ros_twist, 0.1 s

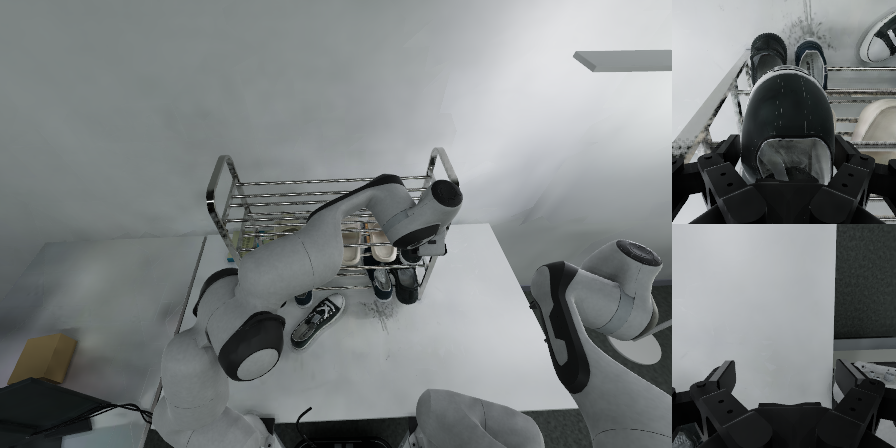R 225 -540 357, 0 3 -100, -100 2 0, 85. L 463 -228 398, 30 1 -95, -2 100 0, 77. Camera -81 -4 1135, 65 1 -76, -1 -100 -2

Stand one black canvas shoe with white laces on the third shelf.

right_twist: {linear: {x: 0.000, y: 0.000, z: 0.000}, angular: {x: 0.00, y: 0.00, z: 0.00}}
right_gripper: {position: 0.085}
left_twist: {linear: {x: -0.007, y: 0.000, z: 0.012}, angular: {x: 0.00, y: 0.00, z: 0.00}}
left_gripper: {position: 0.077}
